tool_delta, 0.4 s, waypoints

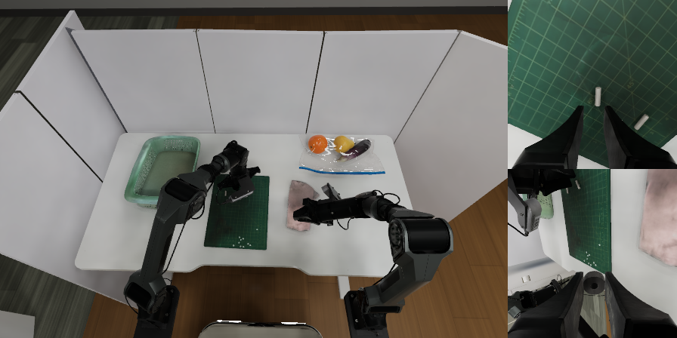R 128 873 383, -79 60 11, 59 80 -10, 21. L -72 964 538, -1 100 -1, -89 -1 -46, 20. Camera 993, -2 84 54, 100 2 0

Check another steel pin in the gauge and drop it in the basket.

R500500500500500500479 L501504515499501499501
